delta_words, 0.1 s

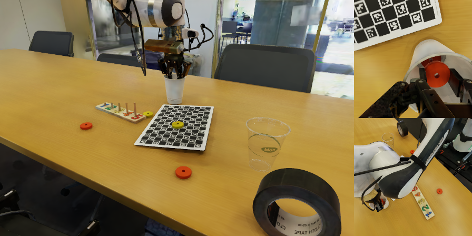R -6 269 883, 4 100 8, -86 -1 51, 37. Camera 352, 0 43 90, 100 -1 0

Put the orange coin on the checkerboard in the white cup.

R right 1 up 2 away 1 tipaway 0 close 37
